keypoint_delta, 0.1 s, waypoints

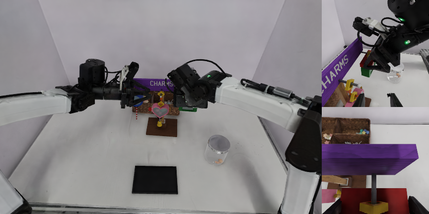R 120 454 554, 8 68 73, 100 -4 -8, 76. L -42 390 509, 97 18 19, 19 0 -98, 30. Camera 691, 1 67 75, 100 -2 0

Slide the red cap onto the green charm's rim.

R501501501482501500514501498 L500500501501499493500499502
